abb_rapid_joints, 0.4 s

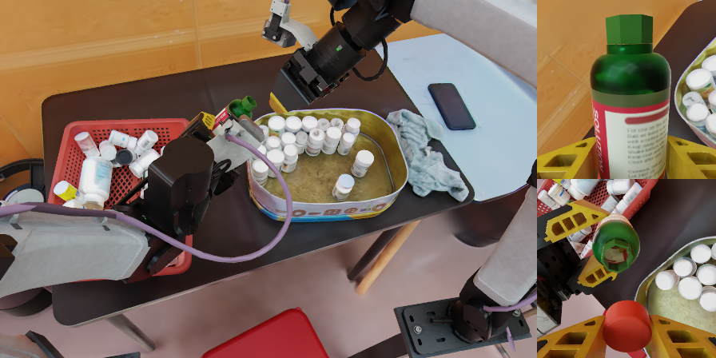R joints 28 105 101 -68 -32 -9, 317 -44 225, -2 59 -81, 67 -59 -45, 26. L joints -48 90 29 47 -24 30, 325 49 159, 90 -39 -21, -43 -70 -57, 39. Camera -59 78 640, 50 -16 -85, -17 -98 8
T_ROB_R: MoveAbsJ [27.8,105.3,101.3,-68.1,-32.1,-9.5], vmax, fine, tool0;
T_ROB_R: g_MoveTo 26.0;
T_ROB_L: MoveAbsJ [-47.9,89.6,29.4,46.8,-24.0,30.1], vmax, fine, tool0;
T_ROB_L: g_MoveTo 39.0;

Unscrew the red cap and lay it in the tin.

T_ROB_R: MoveAbsJ [31.6,100.0,89.1,-61.0,-14.9,10.9], vmax, fine, tool0;
T_ROB_R: g_MoveTo 11.5;
T_ROB_L: MoveAbsJ [-37.5,92.8,31.0,48.8,-5.8,25.0], vmax, fine, tool0;
T_ROB_L: g_MoveTo 24.9;
